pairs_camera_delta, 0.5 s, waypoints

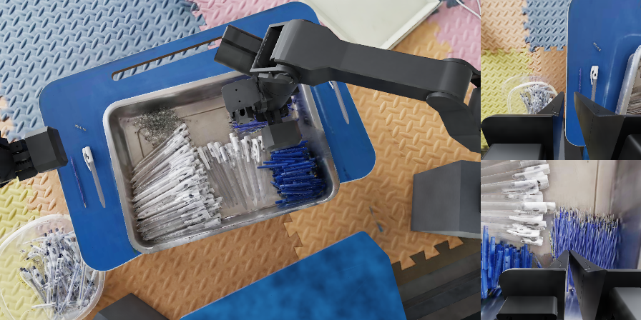R 40 -93 746, -15 23 96, -27 -95 18, 0. L -359 13 650, -5 5 100, 94 -33 6, 13. Camera 761, 0 -17 -98

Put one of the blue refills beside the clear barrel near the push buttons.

R: position x=+11 y=-9 z=-31 rotation rx=-0.4 ry=+0.6 rz=+7.8 grip=-1 | L: position x=+0 y=+0 z=+0 rotation rx=+0.0 ry=-0.1 rz=+0.1 grip=+1
